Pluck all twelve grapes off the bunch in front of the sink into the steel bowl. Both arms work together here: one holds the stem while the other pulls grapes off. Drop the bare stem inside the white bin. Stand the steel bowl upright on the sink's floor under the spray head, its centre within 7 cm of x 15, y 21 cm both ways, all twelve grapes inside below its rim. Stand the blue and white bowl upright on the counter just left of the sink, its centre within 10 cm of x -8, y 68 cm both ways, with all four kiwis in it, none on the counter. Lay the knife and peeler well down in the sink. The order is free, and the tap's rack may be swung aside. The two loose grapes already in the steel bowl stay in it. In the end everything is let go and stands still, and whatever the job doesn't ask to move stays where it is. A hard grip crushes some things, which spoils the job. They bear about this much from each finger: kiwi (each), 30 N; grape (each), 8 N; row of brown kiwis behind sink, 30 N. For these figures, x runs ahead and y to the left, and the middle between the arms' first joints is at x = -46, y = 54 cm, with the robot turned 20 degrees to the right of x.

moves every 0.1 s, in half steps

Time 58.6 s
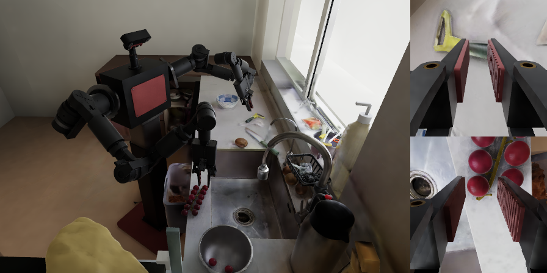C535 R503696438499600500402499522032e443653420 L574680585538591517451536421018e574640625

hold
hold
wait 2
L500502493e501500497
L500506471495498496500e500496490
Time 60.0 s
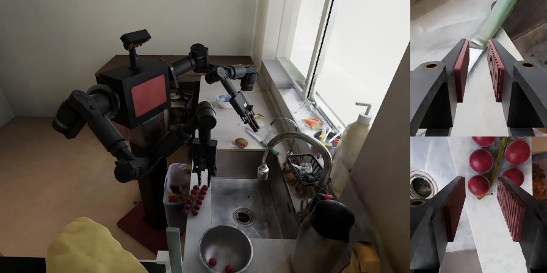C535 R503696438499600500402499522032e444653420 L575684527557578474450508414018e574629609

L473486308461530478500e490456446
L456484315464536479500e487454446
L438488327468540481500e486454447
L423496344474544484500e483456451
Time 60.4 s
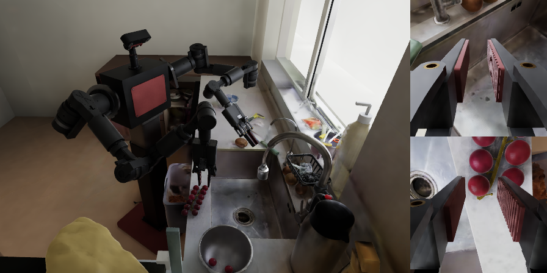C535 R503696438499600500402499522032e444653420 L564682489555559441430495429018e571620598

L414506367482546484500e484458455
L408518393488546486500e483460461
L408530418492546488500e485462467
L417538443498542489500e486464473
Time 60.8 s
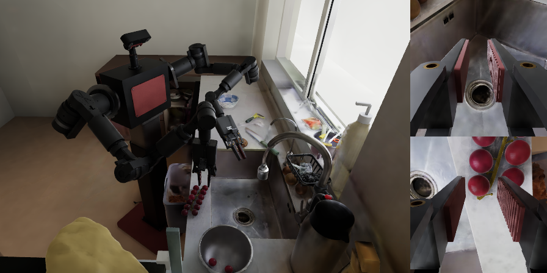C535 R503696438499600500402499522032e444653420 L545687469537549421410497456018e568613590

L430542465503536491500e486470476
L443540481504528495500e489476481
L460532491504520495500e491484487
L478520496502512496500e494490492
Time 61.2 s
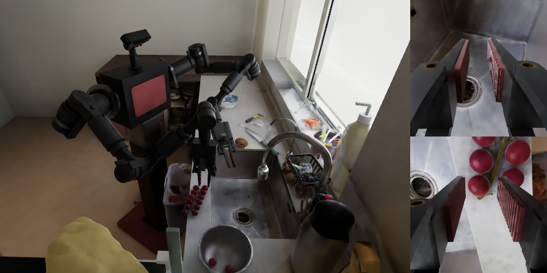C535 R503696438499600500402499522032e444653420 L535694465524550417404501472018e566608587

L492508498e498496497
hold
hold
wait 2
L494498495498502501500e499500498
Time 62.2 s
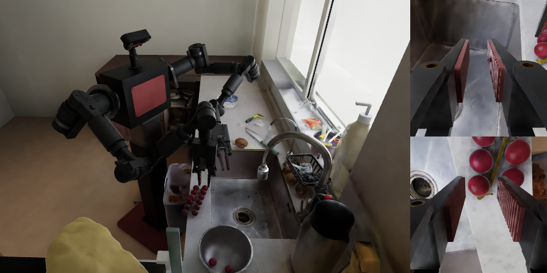C535 R503696438499600500402499522032e444653420 L526690456512543410401495485018e566612587

L432474447482528505500e505542507
L430482454483530504500e503548508
L435496465487530502500e503550508
L443510476491528497500e501550509
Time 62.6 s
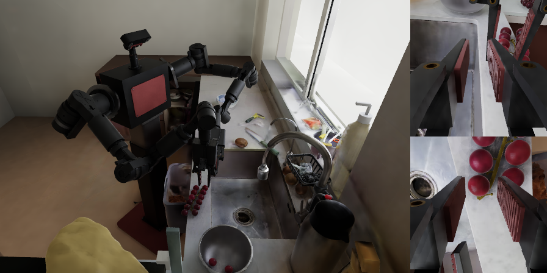C535 R503696438499600500402499522032e444653420 L511686447491532406401493507018e567621588

L453526488494526495500e501550512
L466538496498524494500e501546512
L479546502502520492500e501540512
L489546505503514491500e500534510
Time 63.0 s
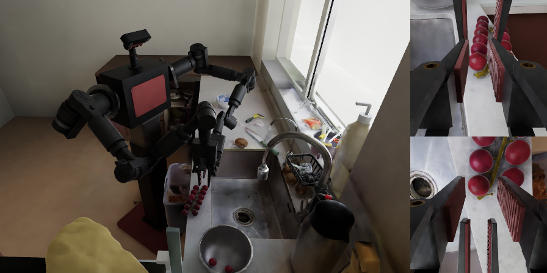C535 R503696438499600500402499522032e444653420 L505694446478532408403497522018e567629591

L497542507503510491500e498526508
L499528506502506496500e499516506
L501512502e499506503
hold
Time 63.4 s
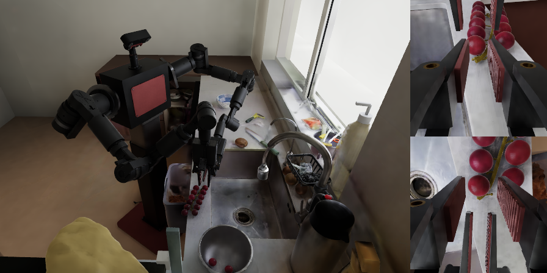C535 R503696438499600500402499522032e444653420 L505698447476534409403500526018e567632591

hold
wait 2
L499506496
L498512494
L498514494
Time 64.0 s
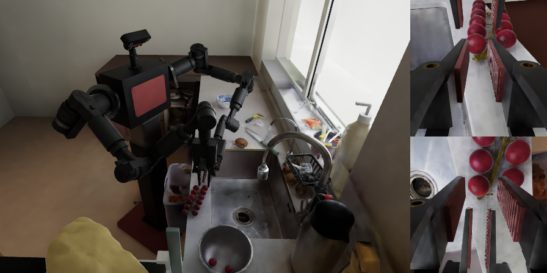C535 R503696438499600500402499522032e444653420 L505700446476534409403500526018e566633591

L498512494500498500500
L498512494e493502490
L497512495
L498510497
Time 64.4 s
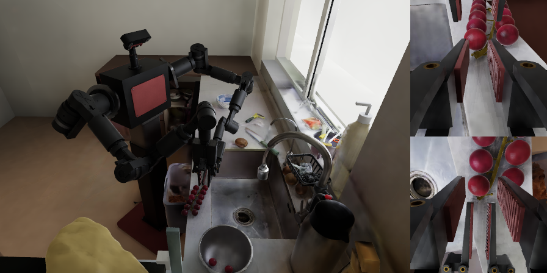C535 R503696438499600500402499522032e444653420 L504702445476534409403499525018e565635589

L498508497
L499508496
L499506496
L499504496502500499495
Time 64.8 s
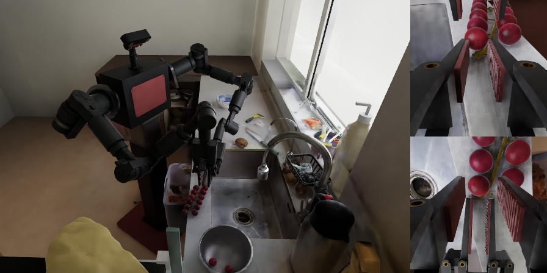C535 R503696438499600500402499522032e444653420 L504703444476534409403500525018e564636589

L497502495500500500495
L497502495500500500495e497510499
L497502495
L499502498501500502487
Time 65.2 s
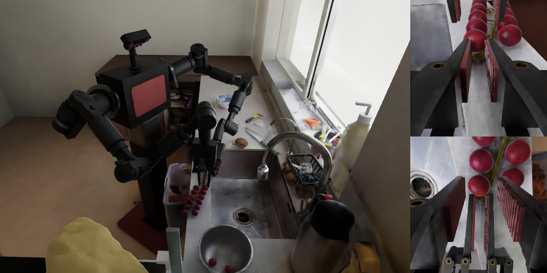C535 R503696438499600500402499522032e444653420 L504703443476534409403500525010e564636588

L500500500500500500487
L500500500500500500493
L500500500500500500493
L500502500500500500493
L500498500
hold
L498498501
L497500502
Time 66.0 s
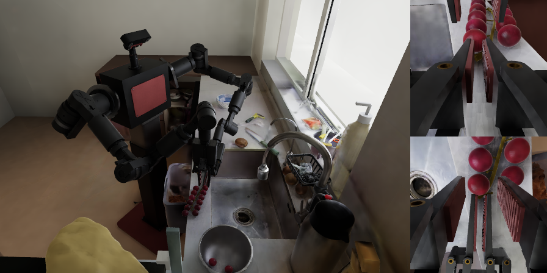C535 R503696438499600500402499522032e444653420 L504703443477534409403500525008e564637588

L495498503
L495498503
L495500503
L497500502
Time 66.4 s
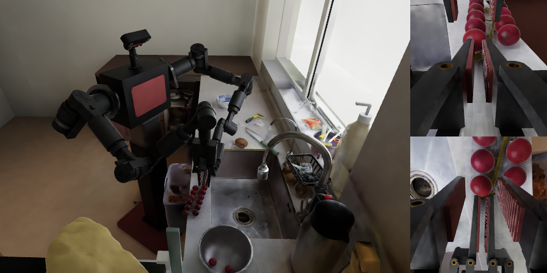C535 R503696438499600500402499522032e444653420 L503703444477534409403500525007e564636588

L495500503
L495500503
L495500503
L497500502
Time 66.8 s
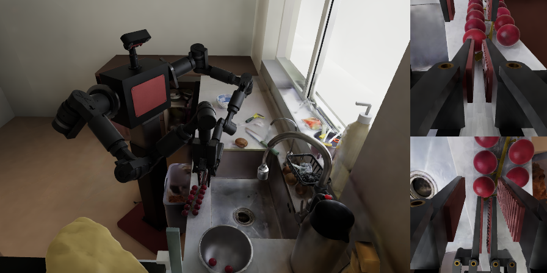C535 R503696438499600500402499522032e444653420 L502703444477534409403500525007e564636588

hold
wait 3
R496504505500494500500
R493508507500486500500
R496514505500490500500
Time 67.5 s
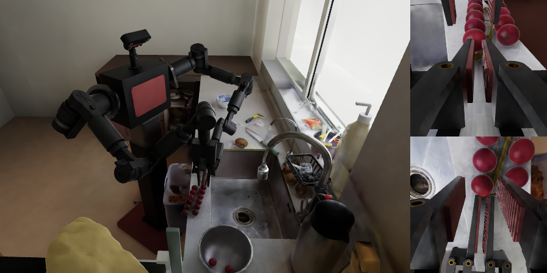C535 R502697439499600500401499517032e443654420 L502703444476534409403500525007e564636588

R498516501
R498518501
R500518500
R500520500
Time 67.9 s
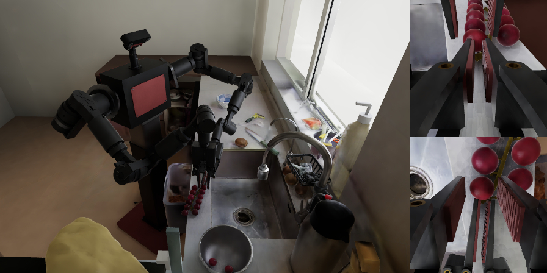C535 R502700439499600500401499516032e442656420 L502703444476534409403500525007e564636588

R500522500
R500514500
R500506500
R500504500e496496491
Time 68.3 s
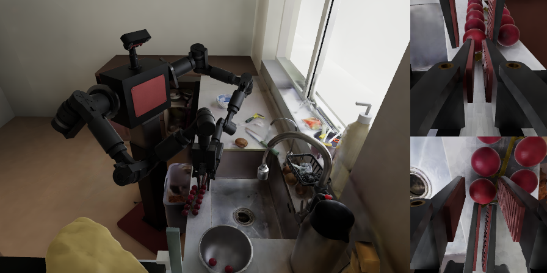C535 R502703440499600500401499516032e441657420 L502703444476534409403500525007e564636588

R499504498500500500494e496496491
R499502498500500500494
R500502500500500500489
R500502500500500500493
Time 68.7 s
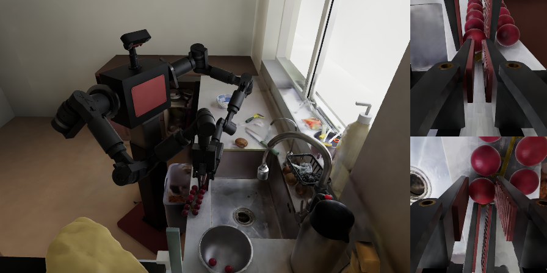C535 R502703440499600500401499516023e441657419 L502703444476534409403500525007e564636588

R506500498
R514498495
R517498496
R515498497
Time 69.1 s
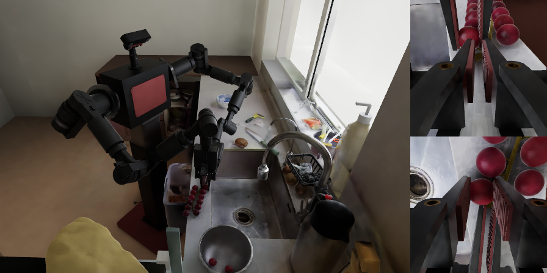C535 R504703439499600500401499516021e442655419 L503703444477534409403499524007e564635588

R509498499
R511490498
R515482497
R512484497
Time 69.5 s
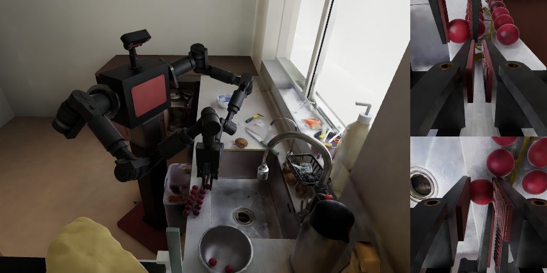C535 R507701438499600500401499516021e443653420 L503703444477534409403499524007e564635588

R506482498
R502478499
R500486500
hold
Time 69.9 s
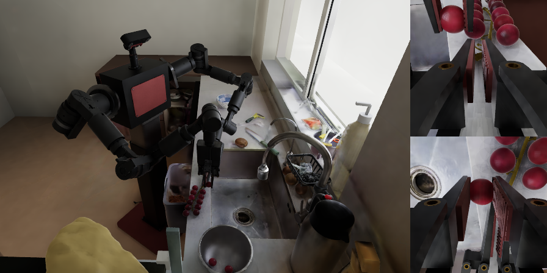C535 R507698438500600500401500516021e445651420 L503703444477534409403499524007e564635588

hold
hold
R522492465499508496500e499494491
R565468371496524481500e494480466
R592436258490542468500e485462440
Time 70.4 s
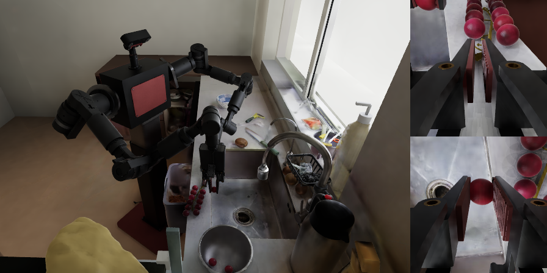C535 R516693421508600498404509526021e444648416 L503703444477534409403499524007e564635588

R575414185485552464500e479450427
R532444299490532478500e486468454
R503448326490526485500e486472461
R497456347489520488500e489474469
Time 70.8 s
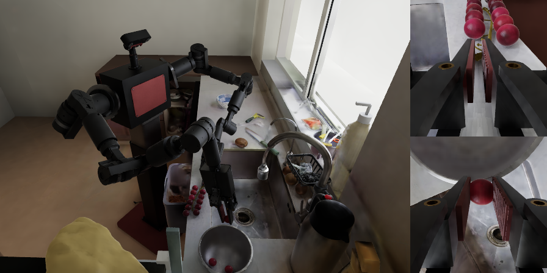C535 R523681376522596485415527545021e441642406 L503703444477534409403499524007e564635588

R493472405494516492500e491484480
R498494482
hold
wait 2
R508532476498504497500e493518500
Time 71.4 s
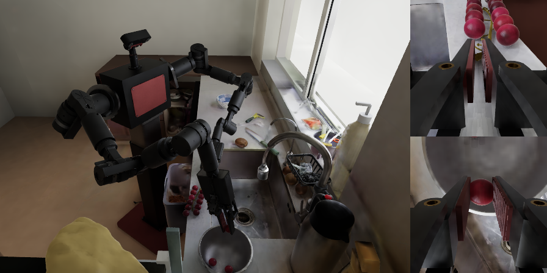C535 R523679368525595482418530548021e440641404 L503703444477534409403499524007e564635588

R518592430497510492500e481552501
R512610419497512492500e478558503
R501566458498508497500e487534502
R498518489
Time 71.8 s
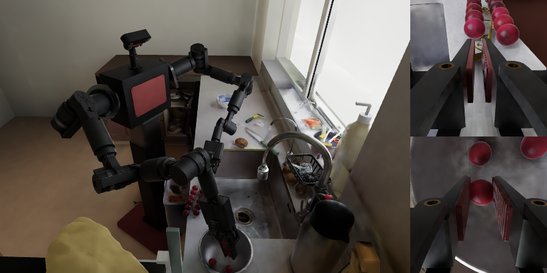C535 R524695357527594479422534553021e437649404 L503703444477534409403499524007e564635588

hold
hold
hold
R501498502500500500512 L500500500500500500518
R500498500500500500512 L500500500500500500518
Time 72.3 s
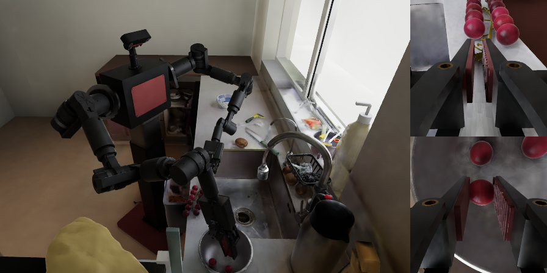C535 R525694357527594479422534553026e436649404 L502703444477534409403500525013e564635588

R500496500500500500510 L499496498500498500516
R500494500 L497492495498498501505
R498484504 L493496486494496502500
R494476509501500502500 L491502480489494502500
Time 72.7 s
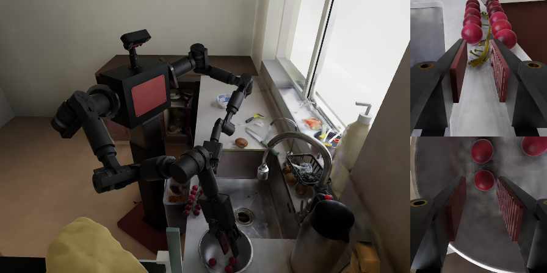C535 R525693358527594479422534553030e437648404 L501702442478531408403500523023e563636586

R495482506 L491506487494496502500
R495482506 L495504496
R492478510501500502500
R495482506
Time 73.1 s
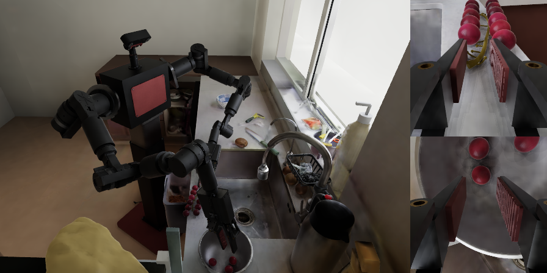C535 R523689360526594480422533553030e438646404 L500703442479529407402499522023e561639585

R495480506
R493476507501500502500
R495484506
R495480506
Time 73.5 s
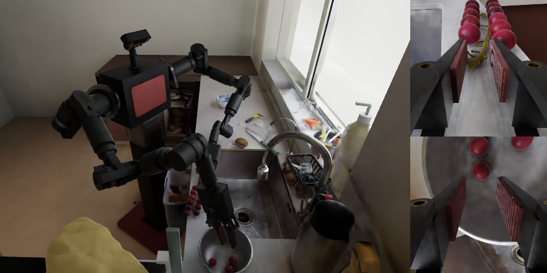C535 R522685361526595481421532553030e438644404 L500703442479529407402499522023e561639585

R492478510501500502500
R495482506
R496484505
R495482506501500502500
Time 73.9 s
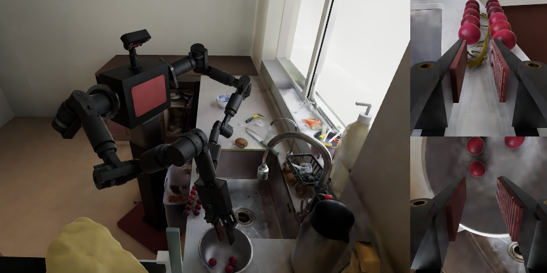C535 R521682363525595481421531553030e439643404 L500703442479529407402499522023e561639585

R495482506
R495480506
R495484506
R496484505501500502500
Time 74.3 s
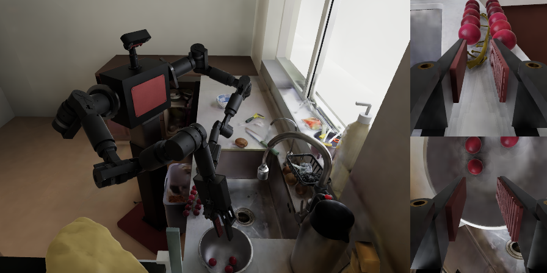C535 R520678364524595482421530553030e439641403 L500703442479529407402499522023e561639585

R496486505
R495488503
R495490503
R497488502
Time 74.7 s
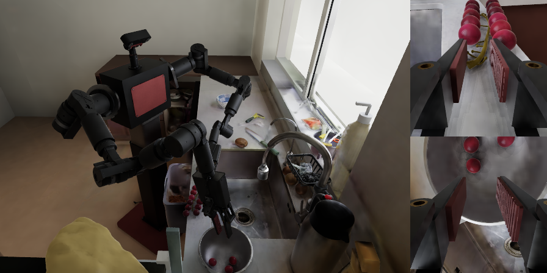C535 R519676365523596482421529553030e440640403 L500703442479529407402499522023e561639585

R497490502
R498492504
R498492504
R499492503
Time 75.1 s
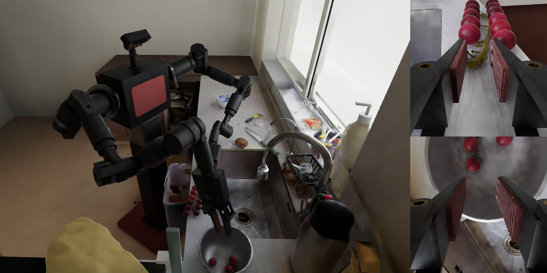C535 R518675366523596482421529553030e440639403 L500703442479529407402499522023e561639585

R498492501501500502500
R498494501
R498494501
R498494501
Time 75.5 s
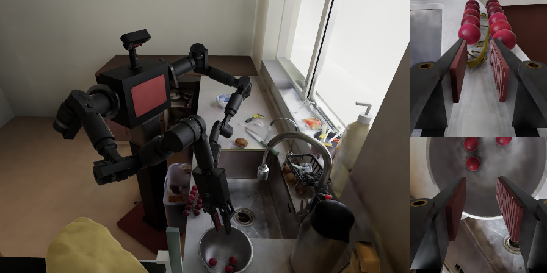C535 R518674366523596483421529554030e440638403 L500703442479529407402499522023e561639585

R497496502
R497496502
R498494501
R498494501
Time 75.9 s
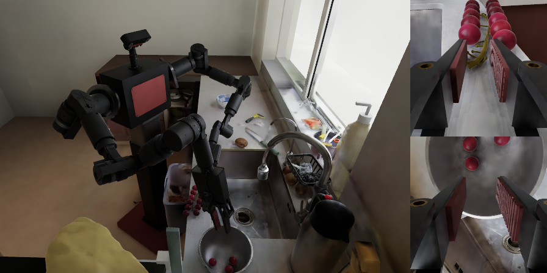C535 R518673367523596483420528553030e440637403 L500703442479529407402499522023e561639585

R498494501
R498496501
R498494501
R498494501
